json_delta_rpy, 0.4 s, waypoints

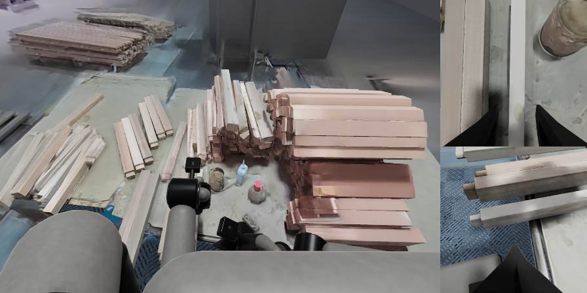R 285 64 65, 20 80 -57, 97 -24 0, 0. L 427 135 79, 49 -1 -87, -2 -100 0, 35. Base. Camera 62 61 681, 70 0 -71, 0 -100 1

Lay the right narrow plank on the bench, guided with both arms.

{"done": true}
